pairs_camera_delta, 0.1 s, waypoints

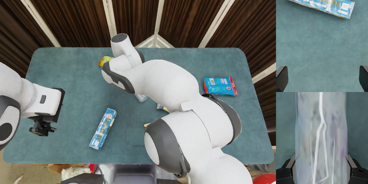R -40 -51 902, 11 52 85, -80 56 -23, 52. L -290 86 546, -1 39 92, -7 92 -39, 85. Camera 847, 1 -37 -93

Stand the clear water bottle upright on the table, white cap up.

R: position x=+1 y=-2 z=-6 rotation rx=-0.4 ry=+0.0 rz=-0.1 grip=-40
